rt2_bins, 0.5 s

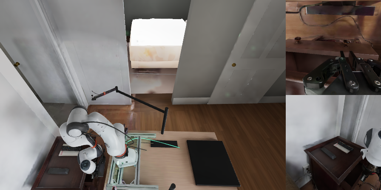R 220 104 257, 5 -19 -98, -3 98 -20, 18. Camera -218 537 1647, 2 -72 -69, -100 -3 0

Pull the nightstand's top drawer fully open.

0 149 129 114 129 109 132 204
